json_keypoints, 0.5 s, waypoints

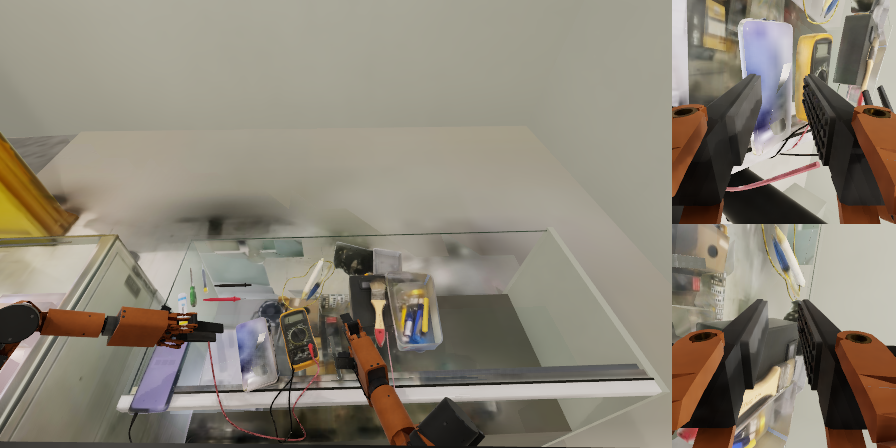R 407 -24 157, 84 25 -47, 45 15 88, 20. L 387 276 148, 24 -74 -63, 18 -60 78, 28. Base. Camera 59 1 830, 70 0 -71, 1 -100 0
{"right": {"points": [305.6, -54.2, 213.5, 398.0, -26.6, 139.4, 416.0, -20.7, 174.8]}, "left": {"points": [358.3, 365.4, 223.0, 391.9, 262.0, 166.7, 383.0, 290.8, 129.1]}, "base": [0.0, 0.0, 0.000]}

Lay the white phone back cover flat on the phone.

{"done": true}
